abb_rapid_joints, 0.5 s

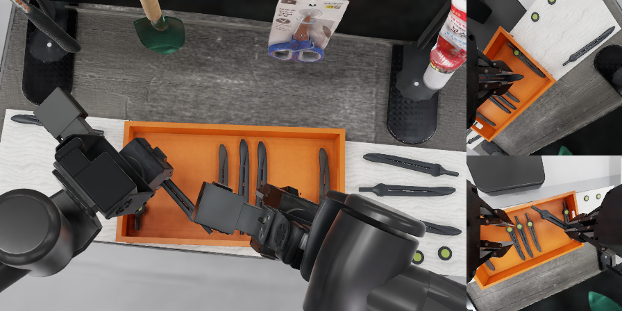R joints -47 -33 78 -107 -36 66 3, 407 -51 95, 30 27 -92, 93 -29 22, 30. L joints -36 36 -65 -95 136 -11 68, 441 98 95, 19 -17 -97, 72 -65 26, 13. Camera 298 -21 950, 21 2 -98, 9 -100 0
T_ROB_R: MoveAbsJ [-47.5,-32.7,77.7,-107.2,-35.9,65.8,3.0], vmax, fine, tool0;
T_ROB_R: g_MoveTo 30.4;
T_ROB_L: MoveAbsJ [-35.7,35.7,-64.6,-95.3,136.0,-11.0,67.7], vmax, fine, tool0;
T_ROB_L: g_MoveTo 12.8;

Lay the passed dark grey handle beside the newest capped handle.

T_ROB_R: MoveAbsJ [-32.6,-39.8,67.0,-116.8,-38.9,57.7,-12.8], vmax, fine, tool0;
T_ROB_R: g_MoveTo 30.9;
T_ROB_L: MoveAbsJ [-37.6,27.3,-66.9,-90.8,133.6,-14.6,69.7], vmax, fine, tool0;
T_ROB_L: g_MoveTo 0.0;
